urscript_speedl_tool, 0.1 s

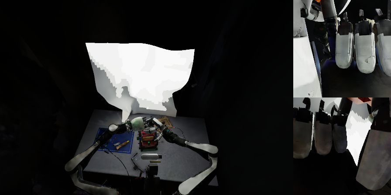R -13 969 491, -94 -31 -15, 19 -9 -98, 37, tips 43 103 70, 46 40 77, 26 76 6, 41 75 -7, 54 72 -21. L -33 932 488, 39 92 -7, 91 -37 18, 20, tips 45 -93 67, 45 -47 69, 25 -71 7, 30 -78 -18, 50 -69 -22. Camera 1209, 0 77 64, 100 -1 0

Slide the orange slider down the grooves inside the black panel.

speedl(in_tool([0.000, 0.000, 0.000, 0.00, 0.00, 0.00]), a=5) # right
rq_move(255) # right
set_thumb([0.000, 0.000, 0.000]) # right
set_index([0.000, 0.000, 0.000]) # right
set_middle([0.000, 0.000, 0.000]) # right
set_ring([0.000, 0.000, 0.000]) # right
set_little([0.000, 0.000, 0.000]) # right
speedl(in_tool([-0.001, 0.002, 0.005, 0.02, -0.02, 0.01]), a=5) # left
rq_move(255) # left
set_thumb([0.001, 0.043, -0.013]) # left
set_index([-0.002, -0.041, -0.016]) # left
set_middle([0.000, 0.000, 0.000]) # left
set_ring([0.000, 0.000, 0.000]) # left
set_little([0.000, 0.000, 0.000]) # left
